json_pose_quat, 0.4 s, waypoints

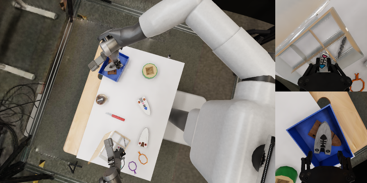R 527 -246 111, 12 3 -99, 76 -64 8, 67. L 368 278 45, 7 -12 -99, -83 -56 1, 20. Camera 325 -62 927, 2 -6 -100, -97 -25 -1
{"right": {"position": [0.527, -0.246, 0.111], "rotation": [0.014, 0.905, 0.422, 0.062], "gripper": 0.067}, "left": {"position": [0.368, 0.278, 0.045], "rotation": [0.036, 0.881, -0.469, 0.059], "gripper": 0.020}}

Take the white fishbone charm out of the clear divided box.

{"left": {"position": [0.366, 0.265, 0.096], "rotation": [0.032, 0.880, -0.469, 0.059], "gripper": 0.000}}
